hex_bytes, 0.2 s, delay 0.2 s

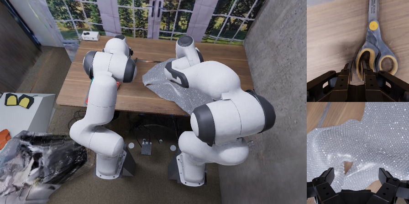R 204 848 663, 17 96 21, 37 14 -92, 80. L -205 1072 852, 0 100 -1, 96 0 -30, 17. Camera 1095, 1 88 47, 100 -1 0

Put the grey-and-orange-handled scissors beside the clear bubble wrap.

8008008008008008000D87FC8056E3800800800A63
